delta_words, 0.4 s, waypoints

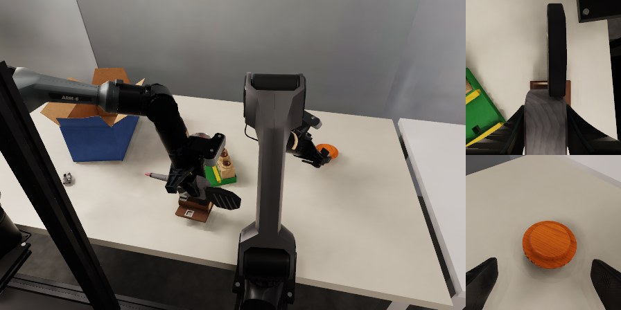R 242 580 720, 69 57 45, 56 -2 -83, 94. L -76 526 517, 26 96 -5, -30 4 -95, 34. Camera 630, 1 64 77, 100 -1 0

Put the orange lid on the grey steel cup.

R open 1 L right 6 down 18 near 18 tipnear 2 cw 4 tipleft 3 close 34
